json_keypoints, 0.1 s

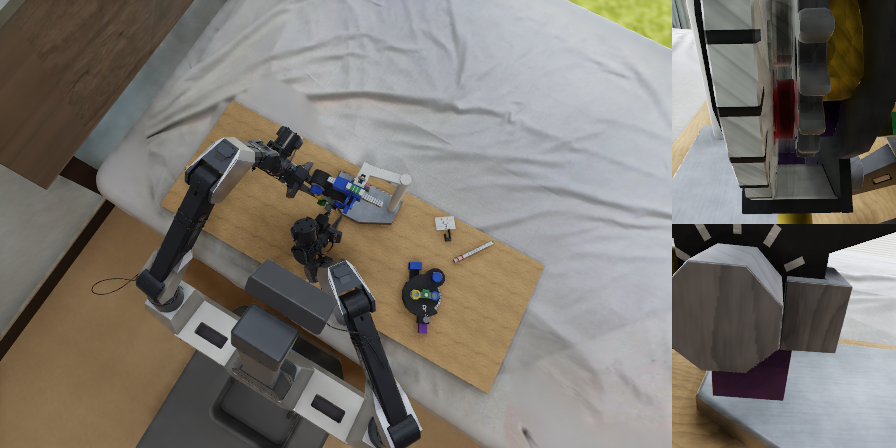R 409 67 61, 87 -3 -50, 5 -99 14, 33. L 429 129 128, 2 -86 -50, -100 -3 2, 15. Camera 148 -81 1229, 20 11 -97, 49 -87 0
{"right": {"points": [304.7, 70.4, 120.7, 407.2, 93.3, 57.0, 409.9, 41.3, 64.3]}, "left": {"points": [426.7, 232.5, 188.0, 411.4, 128.4, 127.8, 446.0, 129.4, 127.3]}}

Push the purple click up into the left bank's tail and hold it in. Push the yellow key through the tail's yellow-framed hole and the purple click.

{"right": {"points": [288.6, 72.0, 131.2, 391.0, 95.7, 67.8, 394.0, 44.6, 74.6]}, "left": {"points": [426.7, 232.5, 188.2, 418.8, 128.6, 127.8, 438.7, 129.2, 127.5]}}
